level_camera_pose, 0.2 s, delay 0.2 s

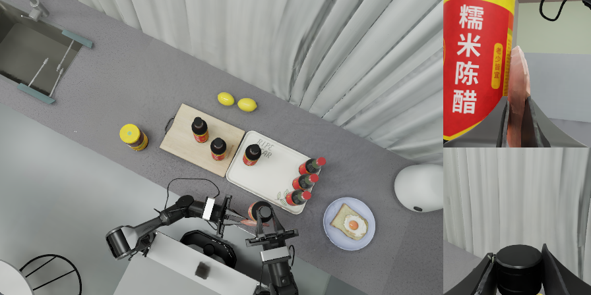R 123 902 8, -21 -7 98, 98 -1 21, 30. L 74 1091 -15, 91 -35 -22, -23 0 -97, 10. Camera 1418, 0 98 21, 100 0 0
R531725252479493598598499521030 L519773246591465478477500403010

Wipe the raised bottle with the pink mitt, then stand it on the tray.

R529729252475493597597505525000 L518755250587452488477482404000
